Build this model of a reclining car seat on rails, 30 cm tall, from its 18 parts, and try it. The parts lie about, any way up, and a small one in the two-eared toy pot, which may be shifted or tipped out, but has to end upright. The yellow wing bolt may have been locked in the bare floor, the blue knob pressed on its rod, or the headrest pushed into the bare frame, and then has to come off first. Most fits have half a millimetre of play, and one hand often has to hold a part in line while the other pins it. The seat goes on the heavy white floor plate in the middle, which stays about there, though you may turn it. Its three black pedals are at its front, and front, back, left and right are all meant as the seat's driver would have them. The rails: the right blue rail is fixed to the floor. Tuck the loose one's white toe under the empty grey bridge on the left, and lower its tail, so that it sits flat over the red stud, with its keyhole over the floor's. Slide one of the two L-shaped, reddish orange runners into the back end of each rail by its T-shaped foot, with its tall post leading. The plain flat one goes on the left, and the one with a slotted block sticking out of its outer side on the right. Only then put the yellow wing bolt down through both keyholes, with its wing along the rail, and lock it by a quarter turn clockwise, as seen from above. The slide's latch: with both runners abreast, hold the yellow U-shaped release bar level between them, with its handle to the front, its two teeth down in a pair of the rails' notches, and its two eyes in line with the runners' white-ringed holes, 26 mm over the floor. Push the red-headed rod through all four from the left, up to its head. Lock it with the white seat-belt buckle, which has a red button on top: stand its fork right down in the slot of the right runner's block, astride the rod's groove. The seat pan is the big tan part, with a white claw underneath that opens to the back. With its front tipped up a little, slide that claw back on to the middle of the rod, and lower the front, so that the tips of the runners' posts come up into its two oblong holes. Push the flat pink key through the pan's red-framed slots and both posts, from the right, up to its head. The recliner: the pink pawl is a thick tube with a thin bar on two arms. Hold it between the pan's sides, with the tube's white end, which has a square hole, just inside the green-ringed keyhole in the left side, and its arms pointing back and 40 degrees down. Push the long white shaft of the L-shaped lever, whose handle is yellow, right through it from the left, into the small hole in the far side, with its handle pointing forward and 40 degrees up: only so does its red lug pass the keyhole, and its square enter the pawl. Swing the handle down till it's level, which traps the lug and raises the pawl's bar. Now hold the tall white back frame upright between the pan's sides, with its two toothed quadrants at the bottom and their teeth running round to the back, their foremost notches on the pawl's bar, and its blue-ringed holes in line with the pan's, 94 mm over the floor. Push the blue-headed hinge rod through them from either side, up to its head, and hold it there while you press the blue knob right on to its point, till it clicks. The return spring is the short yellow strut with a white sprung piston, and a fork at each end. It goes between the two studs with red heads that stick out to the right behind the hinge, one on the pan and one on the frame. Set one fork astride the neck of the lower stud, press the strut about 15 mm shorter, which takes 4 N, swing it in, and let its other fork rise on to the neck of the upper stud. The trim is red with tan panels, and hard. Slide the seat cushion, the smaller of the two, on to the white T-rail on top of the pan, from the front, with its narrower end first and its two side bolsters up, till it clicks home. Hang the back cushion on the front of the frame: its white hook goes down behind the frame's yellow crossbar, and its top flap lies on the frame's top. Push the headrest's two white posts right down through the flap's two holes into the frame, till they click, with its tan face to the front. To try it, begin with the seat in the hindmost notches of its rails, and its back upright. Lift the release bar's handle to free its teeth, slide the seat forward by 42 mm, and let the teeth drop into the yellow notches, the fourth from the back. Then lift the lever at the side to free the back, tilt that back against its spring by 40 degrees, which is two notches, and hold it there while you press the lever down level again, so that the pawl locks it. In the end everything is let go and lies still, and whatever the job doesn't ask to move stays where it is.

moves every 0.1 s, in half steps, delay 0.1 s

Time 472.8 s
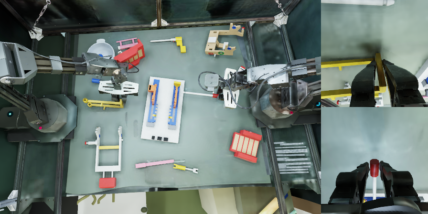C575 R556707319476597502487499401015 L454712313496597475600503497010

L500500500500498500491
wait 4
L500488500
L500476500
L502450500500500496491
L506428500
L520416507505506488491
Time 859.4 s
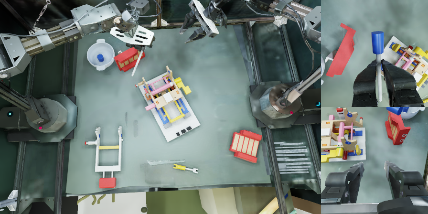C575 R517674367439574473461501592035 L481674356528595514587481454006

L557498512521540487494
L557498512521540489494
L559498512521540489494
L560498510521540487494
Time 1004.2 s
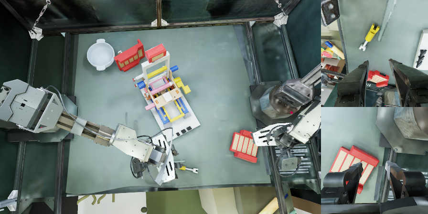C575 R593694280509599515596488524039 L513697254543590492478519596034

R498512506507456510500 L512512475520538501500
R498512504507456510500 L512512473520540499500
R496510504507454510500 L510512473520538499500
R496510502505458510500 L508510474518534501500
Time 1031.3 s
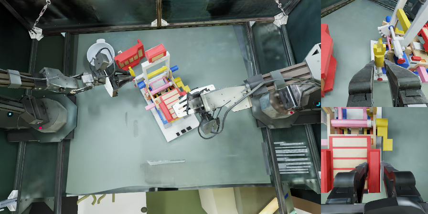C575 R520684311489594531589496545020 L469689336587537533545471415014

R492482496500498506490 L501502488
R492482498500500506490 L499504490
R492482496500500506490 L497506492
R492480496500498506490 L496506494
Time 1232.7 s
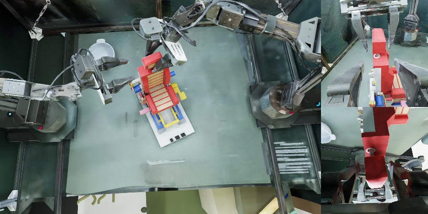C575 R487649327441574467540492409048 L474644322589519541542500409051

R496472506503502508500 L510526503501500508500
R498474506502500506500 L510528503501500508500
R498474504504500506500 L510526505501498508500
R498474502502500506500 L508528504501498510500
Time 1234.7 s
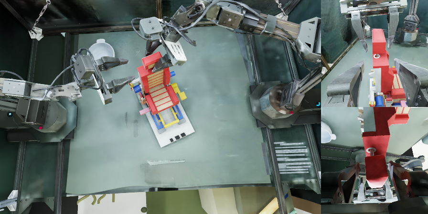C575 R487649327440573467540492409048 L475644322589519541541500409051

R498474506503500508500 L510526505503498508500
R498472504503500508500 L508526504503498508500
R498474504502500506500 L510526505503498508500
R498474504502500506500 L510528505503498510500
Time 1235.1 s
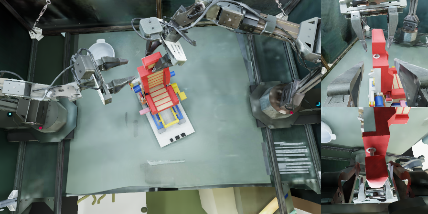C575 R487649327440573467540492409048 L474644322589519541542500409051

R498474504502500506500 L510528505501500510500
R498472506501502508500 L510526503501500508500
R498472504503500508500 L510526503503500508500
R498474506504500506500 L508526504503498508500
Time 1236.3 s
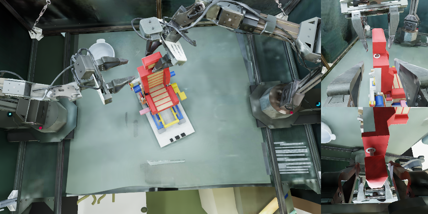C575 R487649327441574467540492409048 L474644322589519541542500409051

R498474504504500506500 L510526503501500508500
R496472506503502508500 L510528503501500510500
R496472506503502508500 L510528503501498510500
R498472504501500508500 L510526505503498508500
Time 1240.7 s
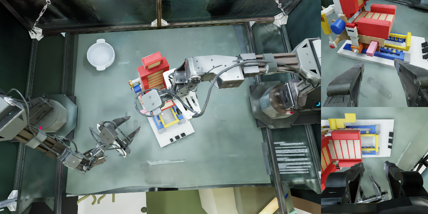C575 R509665295492599491540495409034 L472695289569532565570496428051

R492564471517498491500 L511526489
R492564475514498493500 L504518494
R494564476514498493500 L502516498506500502500
R495560486510500497500 L502514500506500504500
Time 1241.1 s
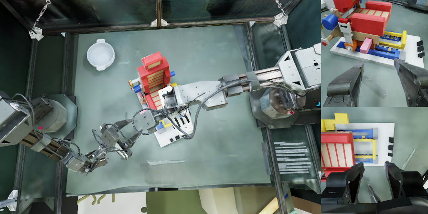C575 R509679289500600500541500409034 L473697288570532564568494427051

R494550494506500500500 L500514502506500504500
R494538500 L500514502506500504500
R494530502 L500514502506500502500
R492522500 L500512502506502502500
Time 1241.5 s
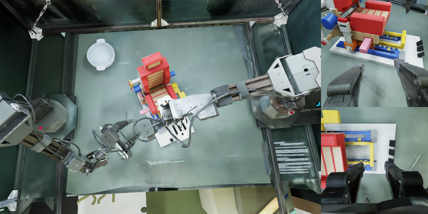C575 R509689288502600503541502409034 L474697288570532564569494428051

R492510500 L500512502506502504500
R494504502 L500514504508502504500
R496504502 L498512504508500504500
R496504502 L500512504506500502500
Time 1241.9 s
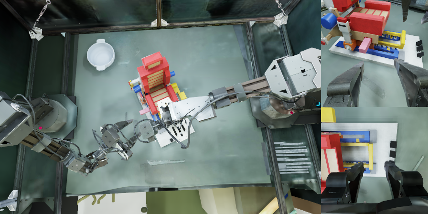C575 R509693288502600503541502409034 L474697288570532563568493427051

R494504504 L500512504506500502500
R494504502 L500512504508500504500
R496502502 L500512504508500504500
R496498504 L500512504508500502500
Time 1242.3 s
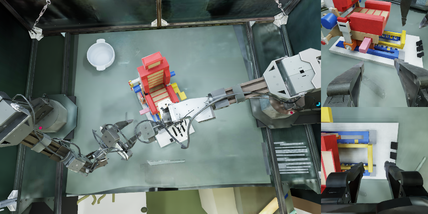C575 R509696288502600503541502409034 L474697288570532564569493428051

R494492504 L498512504508502504500
R494488502 L500512504506502504500
R494488502 L500514504506500504500
R492488501 L498512504508500504500
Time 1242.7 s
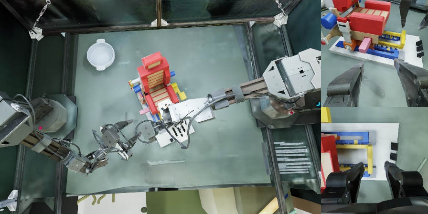C575 R509696288502600503541502409034 L474697287570532563568493427051

R492486501 L498512504508500502500
R492486501 L498512504506500502500
R492486501 L500512502506502504500
R492486503 L500512502508502504500
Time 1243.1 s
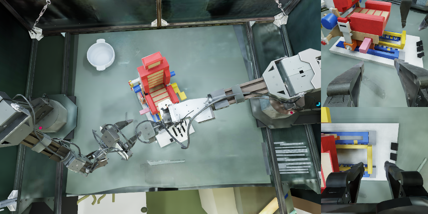C575 R509696288503600503541502409034 L474697288570532564569493428051

R492484501 L498512504508502504500
R492486501 L500510504506500502500
R492484501 L500512502506502502500
R492484501 L498512504508500504500
R494486502 L498512504508500504500
R492486501 L498512504506500504500
R494486504 L500512502506502504500
R494486504 L500512504508502502500
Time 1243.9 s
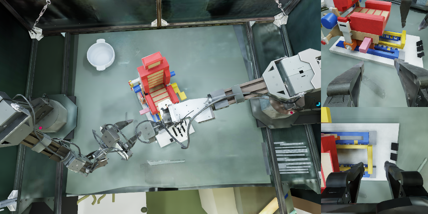C575 R509696288502600503541502409034 L474697288570532564569493428051

R492486501 L500510504508502502500
R494486502 L498512504508500504500
R494486502 L498512504508500504500
R494486502 L498512504506500504500
R494486502 L498512504508502504500
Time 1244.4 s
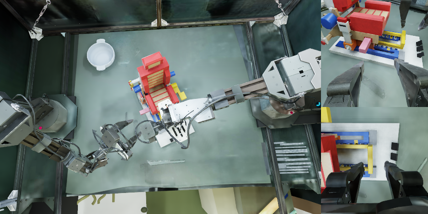C575 R509696288502600503541502409034 L474697288570532564569493428051

R494486502 L500512504506502502500
R494494502 L500512502506502502500
R494504506502500504500 L498514504508500504500
R492516507 L498514506508500504500
R493524510 L498512504508500504500
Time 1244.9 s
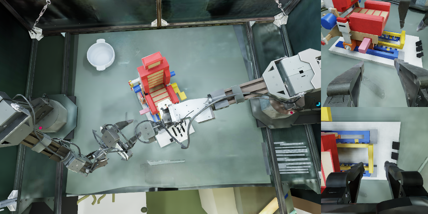C575 R508698288501600504541503409034 L474697287570532563568493427051

R495524510 L498514504508500504500
R495522510 L498512504508500504500
R496518508 L500512502506502504500
R495516512 L500512504506502504500
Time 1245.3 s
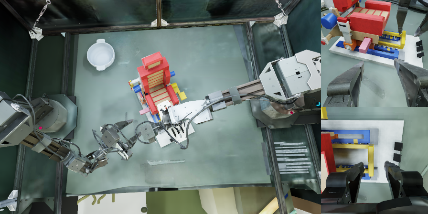C575 R508702288500600504541503409034 L474697288570532564569493428051

R497514512 L498514504508500504500
R499514510 L498510504508500502500
R497512510 L498512504508500504500
R498510508 L498512504508502504500
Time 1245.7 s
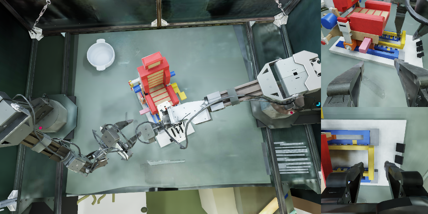C575 R508705288500600504541503409034 L474697288570532564569493428051

R497508510 L500512502506502504500
R498504508 L498514504508502504500
R498502508 L498514504508500504500
R498500508 L500512504508500504500
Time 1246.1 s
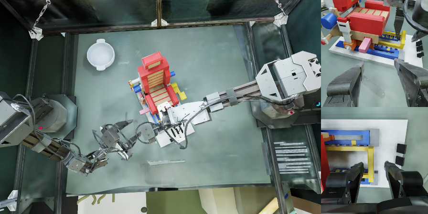C575 R508706288500600504541503409034 L474697288570532564569493428051

R496498508 L498512504508500504500
R498498508 L500512504508502504500
R498498508 L500512502508502504500
R498496508 L500512504508502504500
R498498508 L498512504508502504500
R498498508 L500512504508500504500
R498498508 L498512504508500504500
R498498508 L498512504508500504500
R498498508 L500512504506502504500
R496496508 L500512502506502504500
R498496508 L500512504508502504500
R498496508 L498512504508500504500
R498496508 L498512506508500504500
R497500510 L498510504508500502500
R499502510 L500512504508502504500
R499504510 L500512504508502504500
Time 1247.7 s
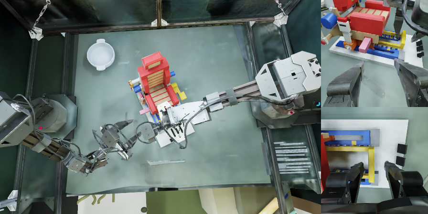C575 R508706289501600504541503409034 L474697288570532564569493428051

R500506508 L500512502508502504500
R498506508 L498512504508500504500
R498502506 L498514504508500504500
R500500504 L500512504508502504500
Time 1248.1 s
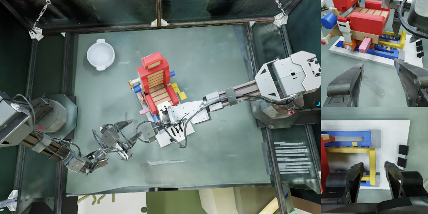C575 R508707289500600504541503409034 L474697288570532564569493428051

R498500504 L500512504508502504500
R500500504 L500512504508502504500
R500500504 L498512504506500504500
R498498504 L498512504506500504500
L498512504508500504500
L498512504508502504500
L500512504508502504500
L498512504508502504500
L498512504508500504500
L500512504508500504500
L500512504508500504500
L500512504508502504500
L500512504506502502500
L498512504508502504500
L498514504508500504500
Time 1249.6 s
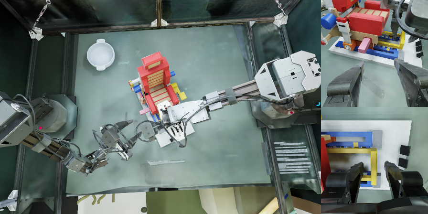C575 R508707290500600504541503409034 L474697287571532563568493427051

L498512506508500504500
R500500500500500500466 L498512504506500504500
R500500502500500500466 L498512504506500504500
R502500500500500500480 L498512506508500504500
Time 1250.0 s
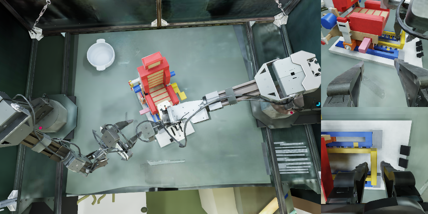C575 R508707290500600504541503409010 L474697287570532564569493428051

R500500500500500500490 L500512504508502504500
R500500500500500500490 L500512504508502504500
R500500500500500500490 L498512504508500504500
L498514504508500504500
L498512504508500504500
L498512504508502504500
L498512504508502504500
L500512504508500504500
L500512504506502504500
L498512504508502504500
L498512504508502504500
L498512504508500504500
L498512504508500504500
L498512504508502504500
L500512504508502504500
L500510504508502502500
R500494500496500498490 L498512504508500504500
R500488500490500495490 L498512504508500504500
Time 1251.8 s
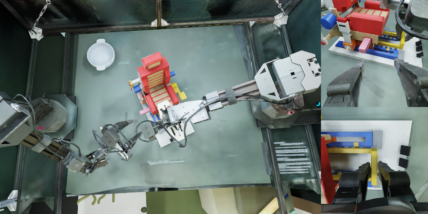C575 R508707290501600503541503409010 L474697287570532563568493427051

R498480500486500495490 L498512504508500504500
R498478500484502493491 L498512504508502504500
R496476500484502493491 L500512504508502504500
R496474502484502493491 L500512506508500504500
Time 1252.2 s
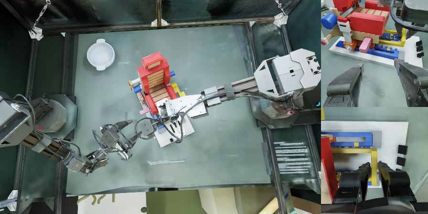C575 R508705290505600495541493409010 L474697287570532564569493428051

R498480498488502495491 L498512506508500504500
R501486490492500498491 L500512504506502504500
R503492486 L498514504508502504500
R505492480 L498512504508500504500
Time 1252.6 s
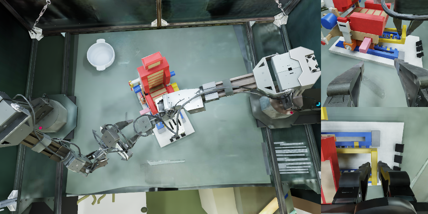C575 R508703290507599491541488410010 L474697287570532563568493427051

R505492482 L498512504508500504500
R507492478 L498512506508500504500
R510492473 L498512504508502504500
R512494471 L500512504508502504500
R512494469 L500512504508502504500
R514492469 L498512504508500504500
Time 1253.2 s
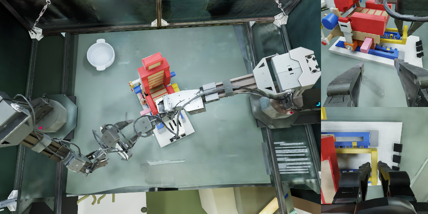C575 R508703289507599491541488409010 L474697287570532563569493427051

R512492471 L498512504508500504500
R512490475 L498512504508500504500
R509490477 L498512504508502504500
R509490477 L500512502506502504500
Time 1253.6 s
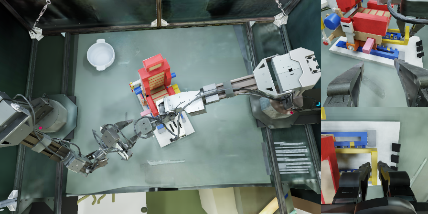C575 R509703288507599490540488409010 L474697287570532564569493428051

R509492477 L500512504508502504500
R509490477 L498512504508502504500
R509490477 L498512504508502504500
R511490477 L498512504508502504500
R509490477 L498512504508500504500
R509490479 L498512504508500504500
R509488477 L498512504508500504500
R509490479 L498512506508502504500
R509492479 L500512504506502502500
R509490477 L500512504508502504500
R511490479 L498512504508500504500
R509490479 L498512506508500504500
R507492480 L498512506508500504500
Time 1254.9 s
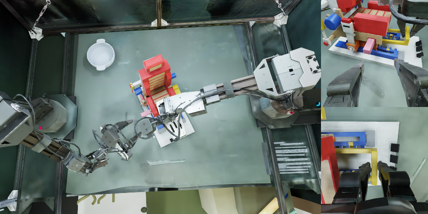C575 R509703287508599490541488409010 L474697287570532564569493428051

R505490486 L498512504508500504500
R505490486 L498514504508502504500
R505490486 L498512506508500504500
R505490488 L498512504508500504500
R505490486 L498512504508500504500
R505490486 L498512504508502504500
R505490486 L500512502508502504500
R505490486 L500512504508502504500
R505490486 L500512504506502504500
R505490488 L500512504506502504500
R505490488 L498512506508500504500
R505490486 L498512504508500502500
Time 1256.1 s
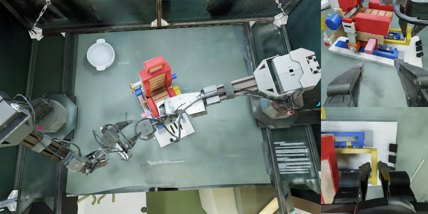C575 R509703287508599490541488409010 L474697287570532563568493427051

R505490488 L498512504508500502500
R505490488 L498512504508502504500
R505490488 L500512504506502504500
R505490488 L500512504506500504500
R505490490 L498512506508500504500
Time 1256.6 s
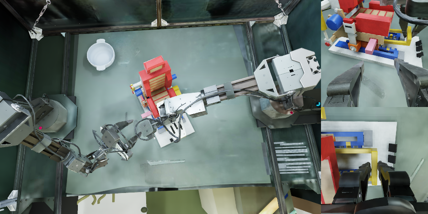C575 R510703286508599490541487410010 L474697287570532563568493427051

R502492494 L498512506508500504500
R498494500 L498512506506500504500
R498494504 L500510504506502502500
R496494504 L500510506508500502500
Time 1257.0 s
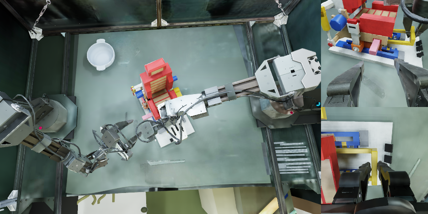C575 R510703285508599489541487410010 L474697287571532563568493427051

R500494498 L498512506506500504500
R502494492 L498512506508500504500
R503494486 L498512506506500504500
R505494484 L498512506506500504500
R503494490 L498512506508500504500
R502494492 L498512506508500504500
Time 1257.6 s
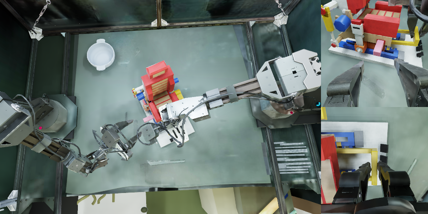C575 R512703282509599489541487410010 L474697287570532563568493427051

R502494492 L498512506508500504500
R502494492 L498512506508500504500
R500494492 L498512506508500504500
R500494494 L498512506508500504500
